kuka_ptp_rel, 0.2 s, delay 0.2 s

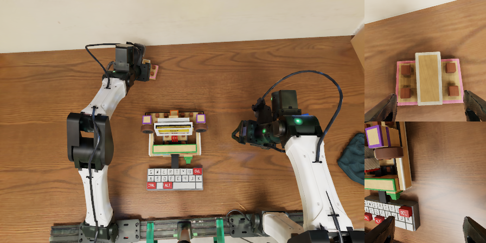R joints -3 76 65 -66 -25 9, 263 -195 181, 20 40 -89, -12 -89 -43, 59. L joints -10 133 104 -16 5 4, 603 146 81, 67 -18 -72, -25 -97 0, 60. Camera 48 -5 911, 35 0 -94, -4 -100 -1

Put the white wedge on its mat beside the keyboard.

R: GRIP(60.0)
L: PTP_REL {A1 -0.03, A2 0.09, A3 0.10, A4 -0.17, A5 -0.05, A6 -0.02}
L: GRIP(61.2)
